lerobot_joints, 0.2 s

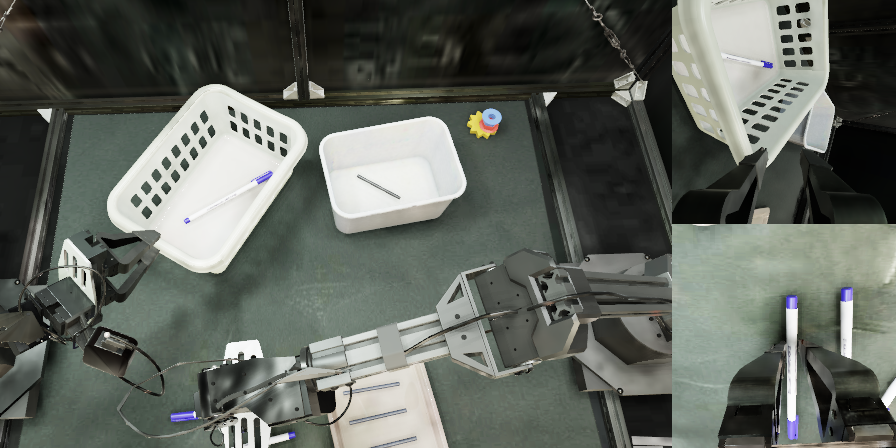R joints 10 53 -39 0 81 -174, -93 75 12, 0 -9 -100, -100 -6 0, 8. L joints -16 -28 67 85 49 -26, 95 192 168, 57 -66 -49, 32 -38 87, 24. Camera -154 -27 796, 40 -2 -92, -5 -100 1
{"right_j1.pos": 10.1, "right_j2.pos": 53.0, "right_j3.pos": -38.8, "right_j4.pos": 0.0, "right_j5.pos": 80.5, "right_j6.pos": -173.6, "right_grip.pos": 15, "left_j1.pos": -16.3, "left_j2.pos": -28.0, "left_j3.pos": 66.9, "left_j4.pos": 85.2, "left_j5.pos": 49.0, "left_j6.pos": -26.5, "left_grip.pos": 48}

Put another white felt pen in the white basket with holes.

{"right_j1.pos": 9.8, "right_j2.pos": 52.9, "right_j3.pos": -39.1, "right_j4.pos": 0.0, "right_j5.pos": 80.8, "right_j6.pos": -173.5, "right_grip.pos": 0, "left_j1.pos": -16.3, "left_j2.pos": -28.0, "left_j3.pos": 66.9, "left_j4.pos": 85.2, "left_j5.pos": 49.0, "left_j6.pos": -26.5, "left_grip.pos": 48}
